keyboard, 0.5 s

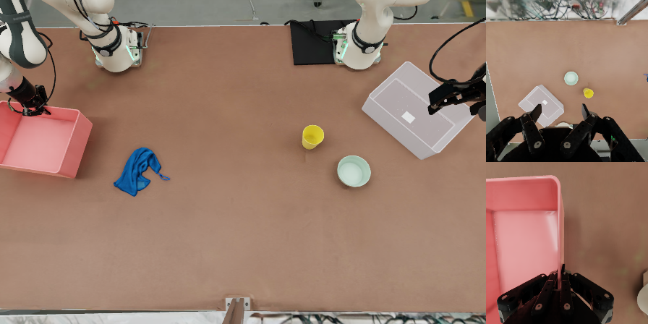R -758 966 528, 0 100 -6, 13 6 99, 5. L 445 580 308, -2 100 2, -100 -2 2, 89. Camera 1081, -2 95 32, 100 2 0

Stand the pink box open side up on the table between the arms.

R> d68 r2 s26 q13 x5
